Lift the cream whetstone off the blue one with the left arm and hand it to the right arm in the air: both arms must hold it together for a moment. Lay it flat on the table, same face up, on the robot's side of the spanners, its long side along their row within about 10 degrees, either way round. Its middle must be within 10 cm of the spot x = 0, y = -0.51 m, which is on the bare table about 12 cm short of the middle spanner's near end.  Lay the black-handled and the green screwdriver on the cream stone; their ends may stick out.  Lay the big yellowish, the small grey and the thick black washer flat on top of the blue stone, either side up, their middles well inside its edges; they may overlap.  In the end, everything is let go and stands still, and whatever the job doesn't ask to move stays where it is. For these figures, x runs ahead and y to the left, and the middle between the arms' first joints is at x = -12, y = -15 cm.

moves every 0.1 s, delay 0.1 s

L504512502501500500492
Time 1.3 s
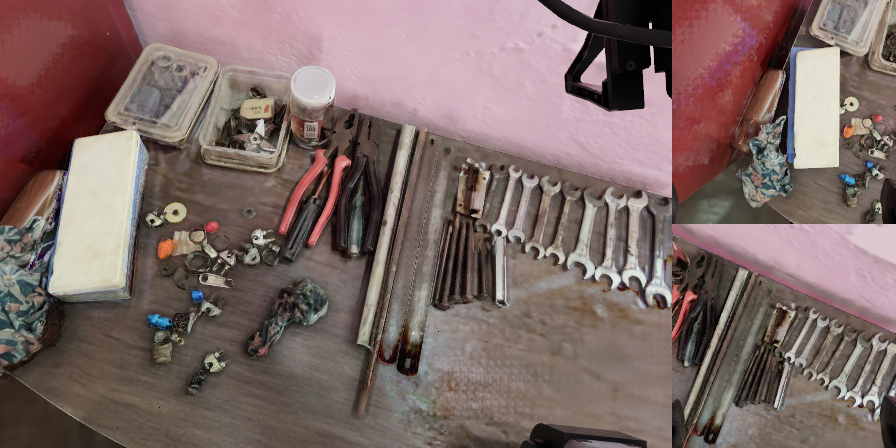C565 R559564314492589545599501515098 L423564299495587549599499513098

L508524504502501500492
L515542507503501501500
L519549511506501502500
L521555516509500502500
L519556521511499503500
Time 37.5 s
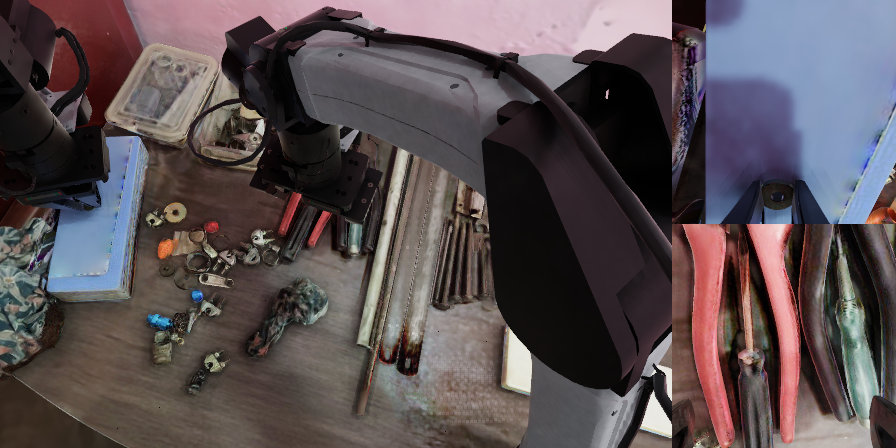C565 R502631320507600505593495464088 L433629318498600501597501525016

R495492507503500503500 L504502498499500498504
R496492506502500502500 L504502498
R497492505502500502500 L504502498
R497492505502500502500 L504502497499500498490
R498494504 L504502498
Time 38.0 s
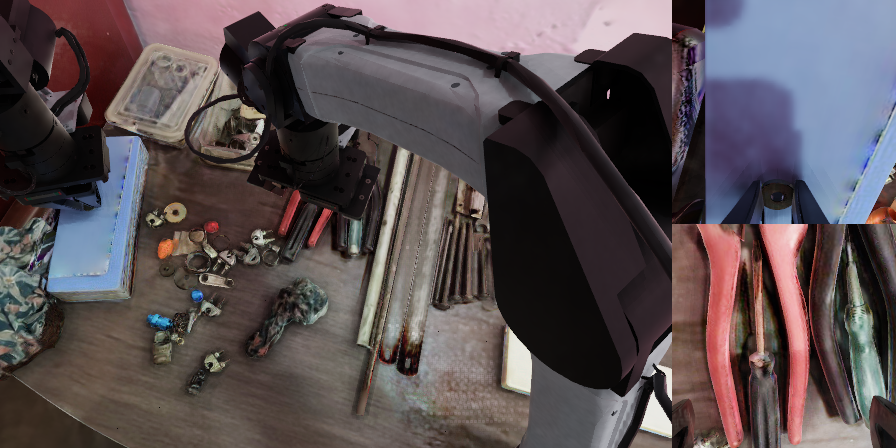C565 R501630321506600506593497464088 L433629318498600501597501524016

R498494504 L503502498499500499504
R498494504 L503502498
R498494504 L503502498
R498494504 L503502497499500499490
R498494504 L503502498
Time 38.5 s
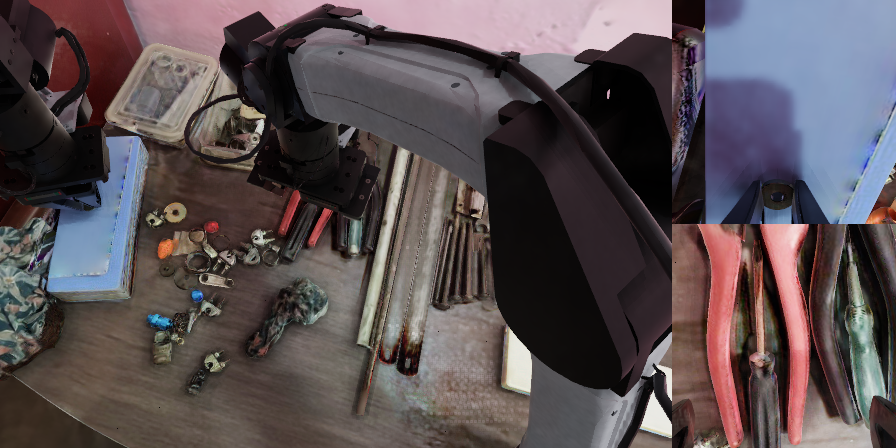C565 R501630321506600506593497465088 L433629318498600501597502524016

R498495503 L503502498499500499504
R498496501 L503502498
R499497500 L503502498
R499497500 L503502498499500499490
R500498500 L503502498
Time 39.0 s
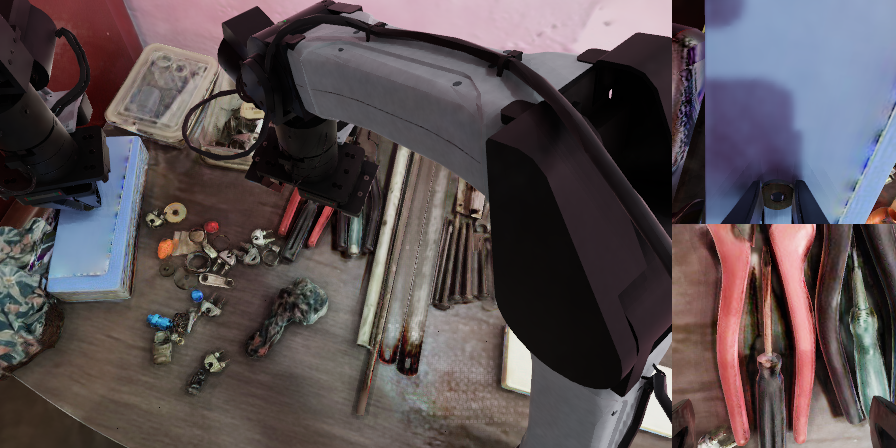C565 R501630322505600507594498465088 L433629318498600501597502524016

R500498500 L503502498499500499504
R500498500 L503502498
R500498499 L503502498
R500498499 L503501498499500499490
R500498499 L503502498
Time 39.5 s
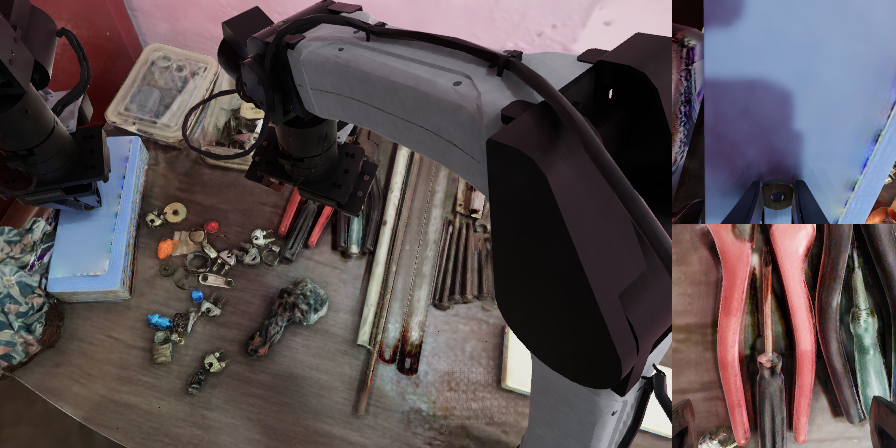C565 R501630322505600507594498465088 L433629318498600501597502524016

R500498499 L503501498499500499504
R500498499 L503502498
R500498499500500501460 L502502498499500498514
R500498499500500501460 L502501498499500498512
R500498499500500501460 L503502498499500498508
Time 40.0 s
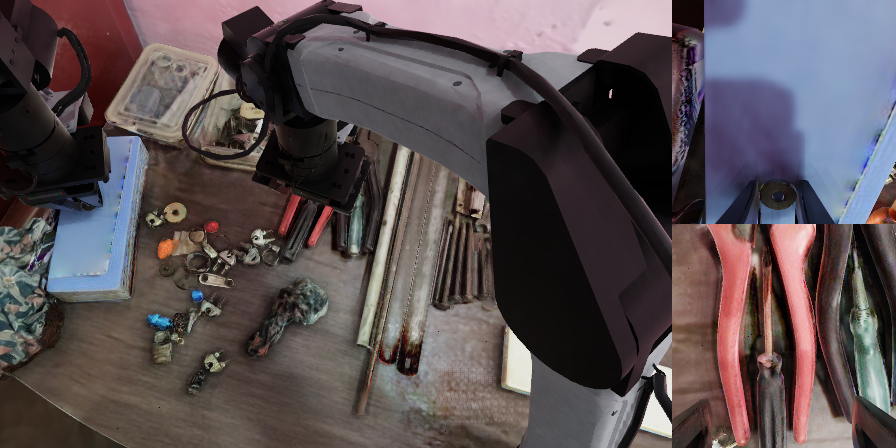C565 R501630322505600507594498465049 L433628318497600501597502524027

R500498499500500501470 L503502498
R500498499500500501479 L503502498
R500498498500500500493 L503502498
R500498498 L503502498
R500499498 L503502498
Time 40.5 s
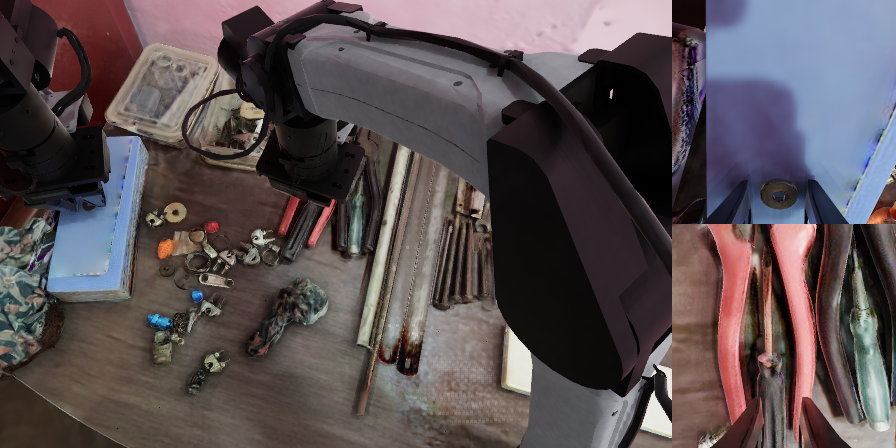C565 R501629322505600507594498465020 L433628318497600501597502524027

R500498499 L503502498
L503485502502500498500
L502468507505500498500
L508454502505497499500
L510441500506493501500
L525448485505484502500
L537460469504475502500
L542480459501470502500
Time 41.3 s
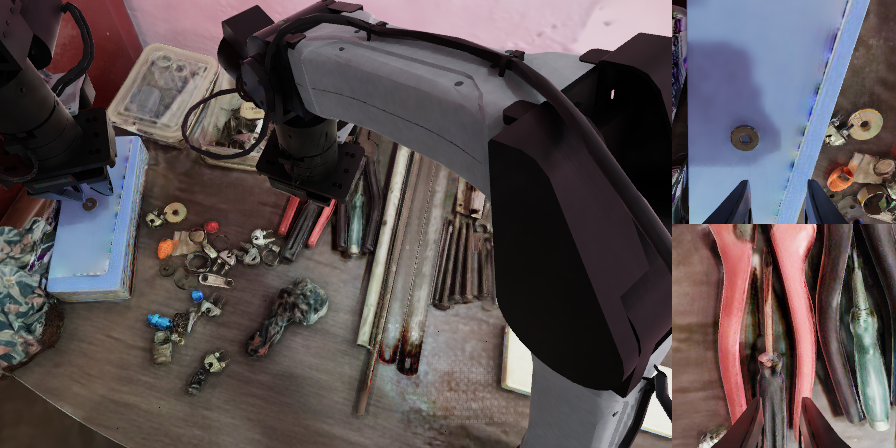C565 R501629322505600507594498465020 L443618315500600503595499531027

L540495457499468501500
L525510471500472501500
L513519484501476501500
L503518500505483501500
L499514510508489501500
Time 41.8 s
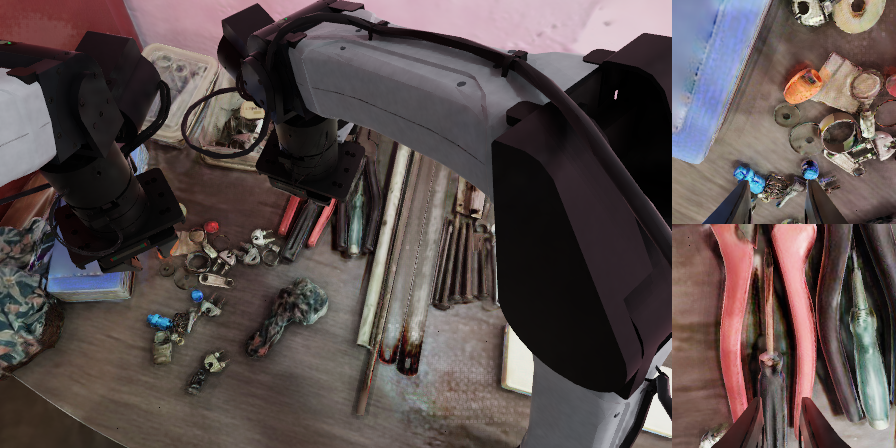C565 R501629322504600508594498465020 L456626298500600493584504554027

L497505515509493501500
L497498515508496501500
L497494514506497501500
L496492512505498502500
L496492510504498502500
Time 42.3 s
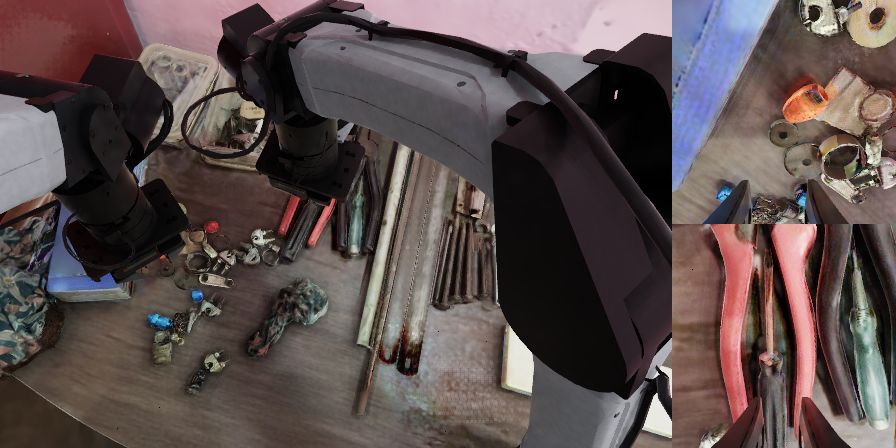C565 R501629322504600508594498465020 L456629299501600497582501558027

L496492509504498502500
L496492509504498502500
L496492509504498502500
L496492510504498502500
L496492510504498502500
L496492509504498502500
L496492509504499502500
L496492509504499502500
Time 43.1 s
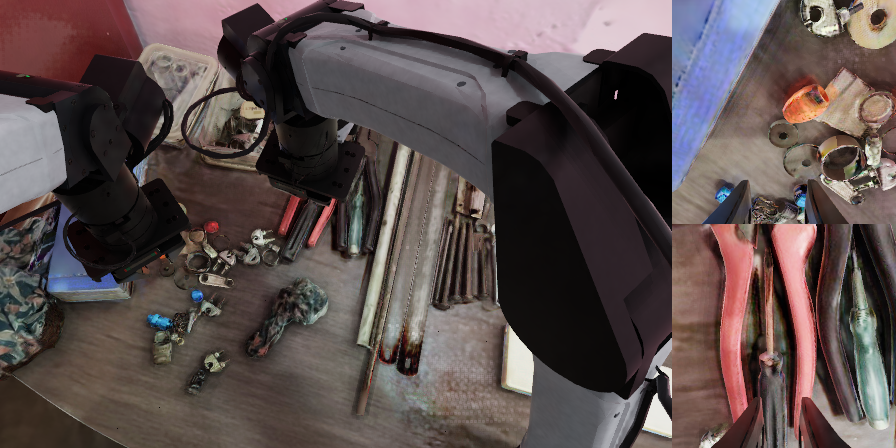C565 R501629322504600508594498465020 L456629299501600496581501558027

L496492509504499502500
L496492509504499502500
L496492509504499502500
L496492509504499502500
L496492509504499502500
L496493508504499502500
L497495504
L498497502
L498497501
